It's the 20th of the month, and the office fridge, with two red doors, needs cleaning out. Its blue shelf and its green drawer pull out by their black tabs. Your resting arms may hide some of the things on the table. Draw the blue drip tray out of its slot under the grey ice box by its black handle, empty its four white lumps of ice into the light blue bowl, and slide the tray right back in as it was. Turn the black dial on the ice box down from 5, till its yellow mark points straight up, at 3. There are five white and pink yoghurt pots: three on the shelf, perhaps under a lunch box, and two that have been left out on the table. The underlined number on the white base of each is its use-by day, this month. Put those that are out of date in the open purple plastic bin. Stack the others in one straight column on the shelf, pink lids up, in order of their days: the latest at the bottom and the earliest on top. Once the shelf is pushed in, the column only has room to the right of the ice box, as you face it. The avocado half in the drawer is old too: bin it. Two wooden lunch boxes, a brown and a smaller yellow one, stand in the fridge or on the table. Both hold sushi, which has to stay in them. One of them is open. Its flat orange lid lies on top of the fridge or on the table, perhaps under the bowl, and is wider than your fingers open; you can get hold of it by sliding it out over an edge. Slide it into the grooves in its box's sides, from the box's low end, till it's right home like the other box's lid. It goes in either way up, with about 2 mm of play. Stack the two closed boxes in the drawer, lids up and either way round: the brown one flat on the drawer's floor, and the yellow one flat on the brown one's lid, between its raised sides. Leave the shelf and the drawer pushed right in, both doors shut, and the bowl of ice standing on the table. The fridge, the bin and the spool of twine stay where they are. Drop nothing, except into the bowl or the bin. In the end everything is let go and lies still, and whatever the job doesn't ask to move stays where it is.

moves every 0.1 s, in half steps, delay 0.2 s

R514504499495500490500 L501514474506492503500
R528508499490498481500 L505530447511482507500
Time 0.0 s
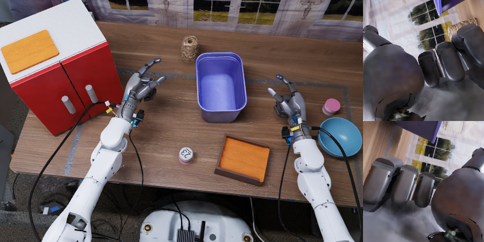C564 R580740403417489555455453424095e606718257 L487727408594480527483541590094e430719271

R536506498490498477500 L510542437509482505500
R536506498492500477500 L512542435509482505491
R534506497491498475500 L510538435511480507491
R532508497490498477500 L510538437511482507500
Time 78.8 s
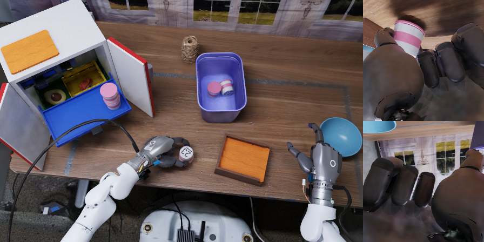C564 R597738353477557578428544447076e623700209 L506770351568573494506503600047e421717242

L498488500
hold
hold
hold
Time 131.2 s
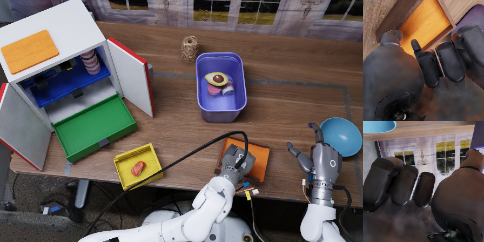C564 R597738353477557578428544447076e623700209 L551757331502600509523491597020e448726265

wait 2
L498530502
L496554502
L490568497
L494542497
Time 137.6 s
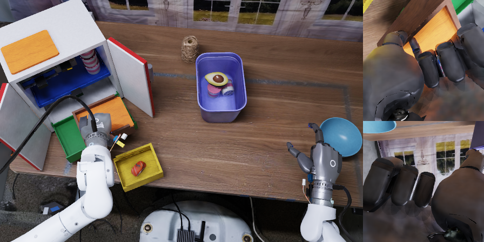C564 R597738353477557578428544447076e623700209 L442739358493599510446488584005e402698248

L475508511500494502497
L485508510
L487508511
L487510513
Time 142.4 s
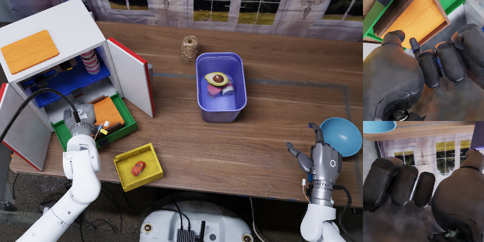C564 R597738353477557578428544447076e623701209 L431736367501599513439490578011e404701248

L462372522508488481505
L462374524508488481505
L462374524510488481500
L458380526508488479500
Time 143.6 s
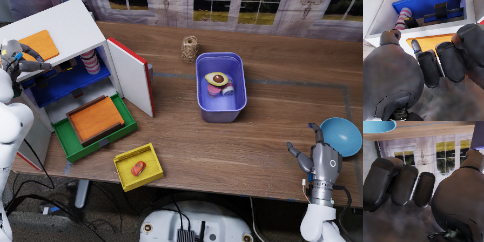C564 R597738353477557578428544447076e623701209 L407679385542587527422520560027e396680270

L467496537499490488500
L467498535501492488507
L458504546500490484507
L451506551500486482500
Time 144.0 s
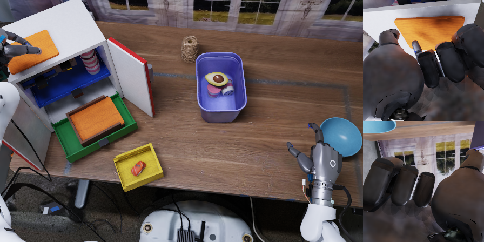C564 R597738353477557578428544447076e623701209 L400679394549582529420529553032e397676277

L467502537501490488500
L470504527501494490509
L468508521501494492509
L468508519501494492500
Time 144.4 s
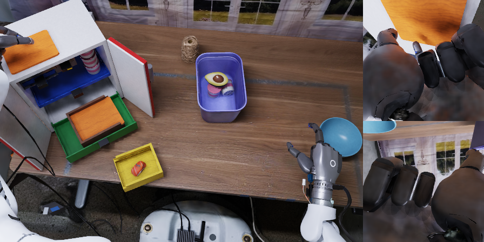C564 R597738353477557578428544447076e623701209 L392680402555577533420537548039e399675283

L475506516501496494500
L479504514501496494500
L485504510
L487502509500496498500
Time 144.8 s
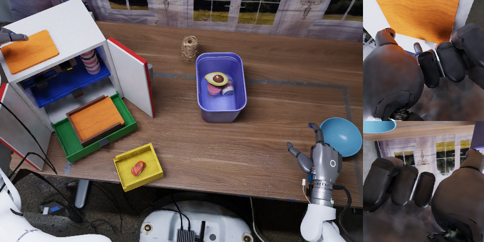C564 R597738353477557578428544447076e623701209 L386681405557574535420540545042e400675286

L489502509500496496500
L487502509
L487504509502498498500
L493502507
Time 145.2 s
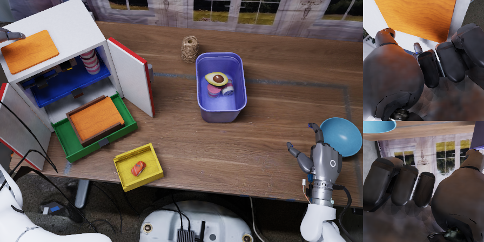C564 R597738353477557578428544447076e623701209 L384682406558573536420542543042e401675287

L498500502
L498496502
hold
hold
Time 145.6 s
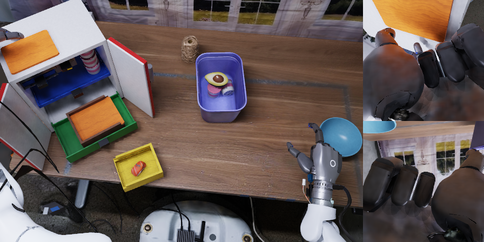C564 R597738353477557578428544447076e623701209 L383682407558572537420542543042e401675288

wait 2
L500506502
L500512502
L500514502
L500516502
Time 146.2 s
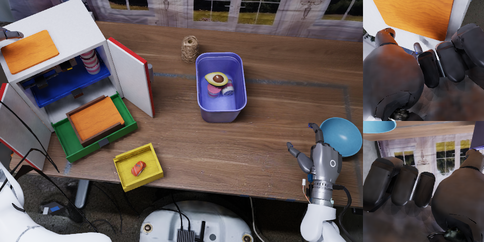C564 R597738353477557578428544447076e623701209 L383683408558572537420542543042e401676288

L500516502
L500516502
L500514500
L498514500
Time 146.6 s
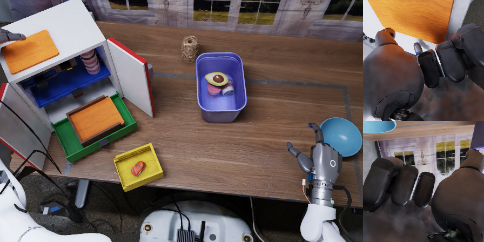C564 R597738353477557578428544447076e623701209 L383686408558572537420542543043e402677288

L500514500
L500514498
L500514498
L500514500
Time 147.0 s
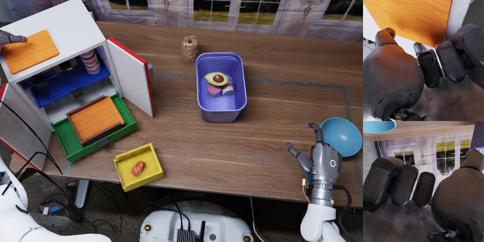C564 R597738353477557578428544447076e623701209 L383688408558572538420542543043e402678287

L500500500
L500500500500500500500
hold
hold
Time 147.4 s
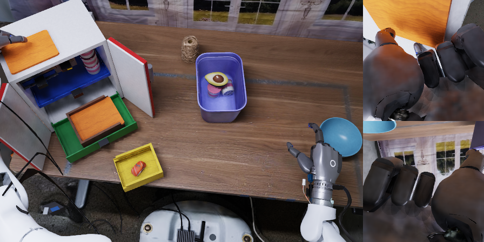C564 R597738353477557578428544447076e623701209 L383688408558572538420542543043e402679287

L503502492
L507502485
L511502473
L517502464
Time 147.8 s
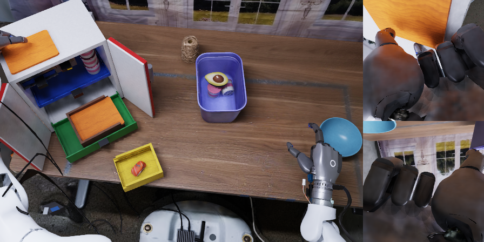C564 R597738353477557578428544447076e623701209 L383688407558572538420541544043e402680285

L520504460
L520506460
L518506460
L518506460
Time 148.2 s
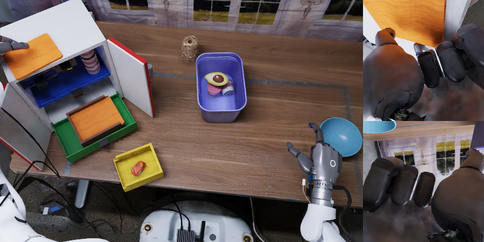C564 R597738353477557578428544447076e623701209 L387687400558572539420541544043e400682280

L515508468
L512506475
L509506485
L503506494
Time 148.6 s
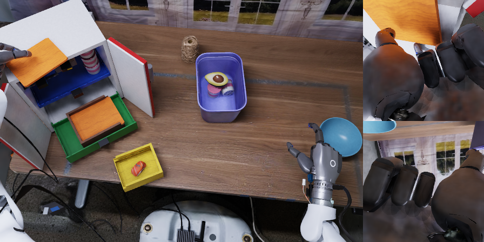C564 R597738353477557578428544447077e623701209 L389687394558572538420541544043e399684276

L500480502
L499454506
L497460506
L496484502
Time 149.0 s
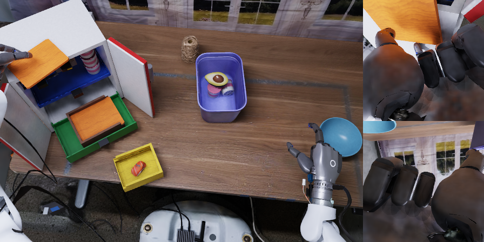C564 R597738353477557578428544447077e623701209 L390684394558572537420542544043e399683276

hold
hold
hold
L504496498511498511500
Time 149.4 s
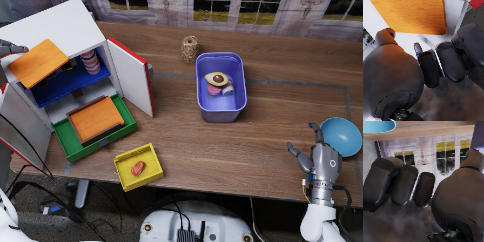C564 R597738353477557578428544447077e623701209 L389682394558572538420541544043e399682276

L508492497522496522500
L514494495527496526500
L512492495527496528500
L513492493527498528500
L515494488527498526500
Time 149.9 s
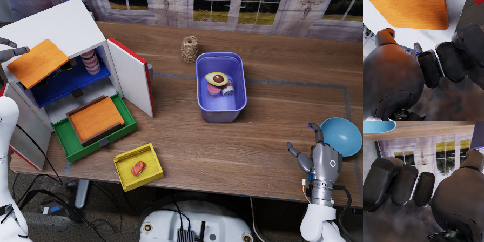C564 R597738353477557578428544447077e623701209 L390680394543573553413519545043e402692271

L513496487527498526500
L513496487527498526500
L513496485528498523500
L512498483528498523500
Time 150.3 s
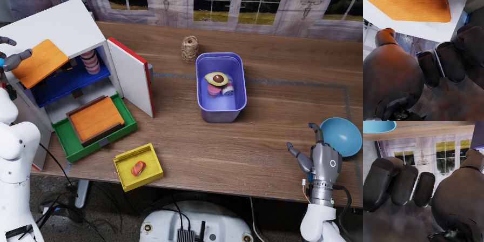C564 R597738353477557578428544447077e623701209 L392678393528568568411493545043e410706262

L512498479528498523500
L514498475528500523500
L515498470528500521500
L513500467530500521500
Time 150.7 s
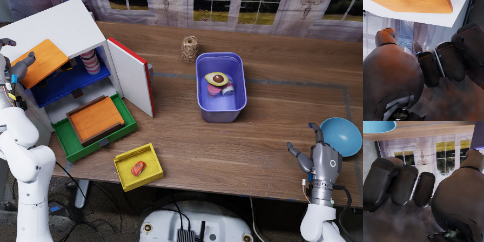C564 R597738353477557578428544447077e623701209 L395676389517555582414468539043e419716251

L516498460532504519500
L514504456530504517500
L515502444529506513500
L520502436529510511500
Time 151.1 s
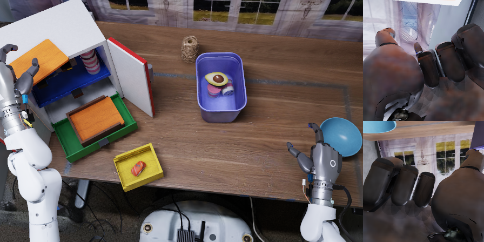C564 R597738353477557578428544447077e623701209 L399674381512536593421447531043e427720238

L508506457517506506500
L506506457512508499496
L518494440516514494500
L515500432516514494500
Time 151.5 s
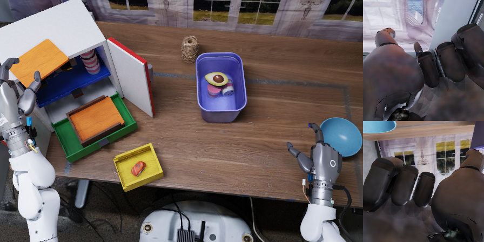C564 R597738353477557578428544447077e623701209 L403673371518520596425440527043e431720227

L515500432511516489500
L515500432506518483500
L514498442503516488500
L517498444500518482500
